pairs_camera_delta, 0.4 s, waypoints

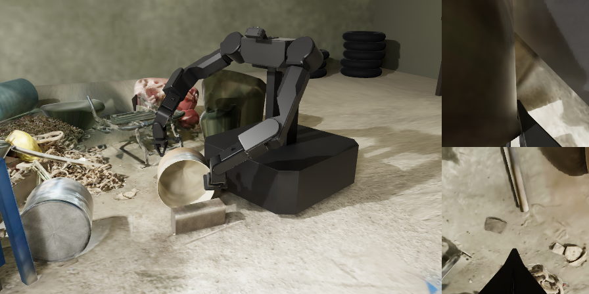R -308 41 2069, 2 92 39, -11 39 -92, 0. L -35 178 1815, -12 32 94, 99 -5 14, 6. Base. Camera 906, 0 -94 -34

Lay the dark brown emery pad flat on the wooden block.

R: position x=-9 y=+5 z=+11 rotation rx=-1.2 ry=+2.5 rz=+1.7 grip=+41 | L: position x=+0 y=+0 z=+0 rotation rx=+0.1 ry=+0.0 rz=+0.0 grip=-6 | base forward=+0 left=+0 turn_left=+0.0
